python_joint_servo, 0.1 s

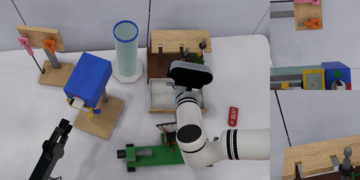R joints 60 101 21 78 0 -75 -62, 529 -142 152, 85 -14 -51, -20 -98 -7, 16. L joints -5 -74 -8 -98 108 67 -57, 333 178 256, 89 -46 0, 0 0 100, 29. Camera 133 33 914, 39 -4 -92, -9 -100 0
right.servo_j([1.055, 1.767, 0.366, 1.363, 0.003, -1.303, -1.079])
right.gripper.move(0.016)
left.servo_j([-0.085, -1.291, -0.138, -1.716, 1.884, 1.174, -0.989])
left.gripper.move(0.029)

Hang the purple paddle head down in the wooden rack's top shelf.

right.servo_j([1.064, 1.795, 0.331, 1.308, -0.028, -1.294, -1.093])
right.gripper.move(0.000)
left.gripper.move(0.030)
